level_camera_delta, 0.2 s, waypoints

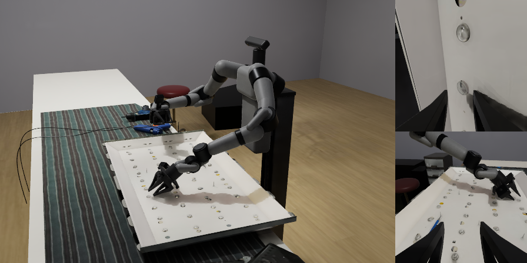R -145 618 1828, 51 7 -85, -86 0 -52, 39. L -177 770 1418, -74 65 -20, 62 76 18, 28. Camera 812, 0 34 94, 100 0 0

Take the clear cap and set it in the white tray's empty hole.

R500500500500500500501 L511488504500499500501
